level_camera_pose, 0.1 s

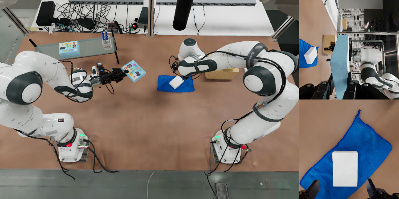R 244 1046 660, 1 100 -1, 68 -1 -73, 88. L -129 894 584, 95 1 30, 0 -100 3, 26. Camera 1159, 2 91 40, 100 -2 0
R561762415501600499568499427088 L468723396595501530500400503026

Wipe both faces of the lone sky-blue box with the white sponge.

L477724392597500523500400500000
